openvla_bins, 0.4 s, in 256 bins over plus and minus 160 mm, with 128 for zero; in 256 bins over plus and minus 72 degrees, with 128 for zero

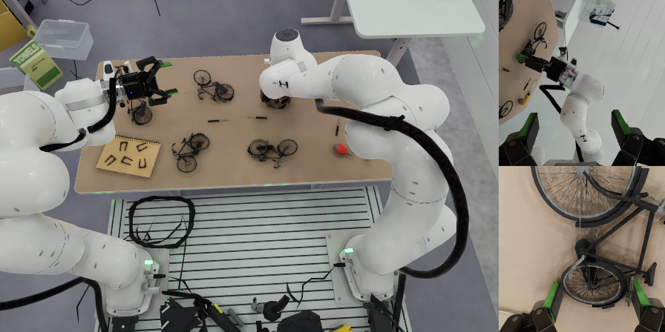R 115 -253 1236, 1 41 91, 97 -24 10, 76. L -240 -288 1005, 90 -32 29, -7 -77 -64, 81. Camera 1028, 0 -41 -91

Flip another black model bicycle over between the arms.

127 107 83 128 128 128 113 128 128 128 128 128 128 255
